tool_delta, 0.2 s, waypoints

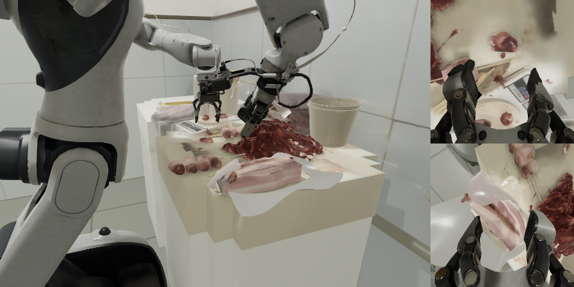R 74 192 643, -39 88 26, 14 -22 96, 67. L -34 279 1019, 0 98 -21, -100 0 -1, 71. Camera 355, 0 34 94, 100 0 0

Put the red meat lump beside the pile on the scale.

R500500500500500500501 L506501501500500502501
